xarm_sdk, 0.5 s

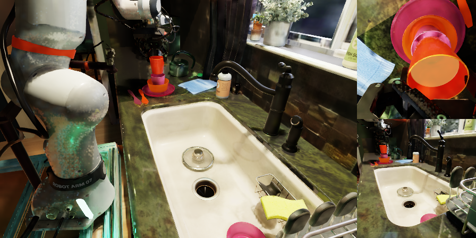R 292 606 172, 9 16 -98, -90 43 -1, 77. Camera 163 -428 454, 19 83 -52, 97 -23 0
arm.set_servo_cartesian([292.1, 606.4, 172.3, -179.5, 10.6, -115.5])
arm.set_gripper_position(742)

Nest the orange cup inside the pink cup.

arm.set_servo_cartesian([293.0, 612.8, 127.3, -180.4, 12.1, -115.7])
arm.set_gripper_position(363)
